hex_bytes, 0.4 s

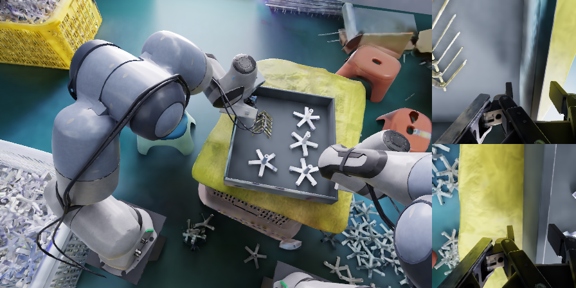R 449 889 284, -1 100 6, -98 -2 20, 46. L 103 892 592, 4 97 22, -98 -1 20, 49. Camera 1322, 1 91 42, 100 -1 0

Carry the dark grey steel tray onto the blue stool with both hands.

8068037F8800800800EE07FF7FD8008018077F8E73
